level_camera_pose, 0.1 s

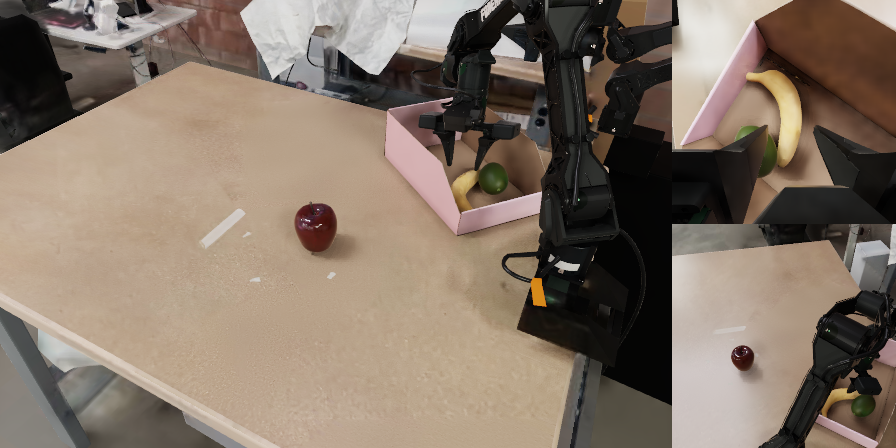R 262 543 870, -2 95 -31, -84 15 52, 51. Camera 617, 1 63 78, 100 -2 0
R565636467498595469416515552051

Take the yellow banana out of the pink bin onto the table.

R565641467499595469416515552051
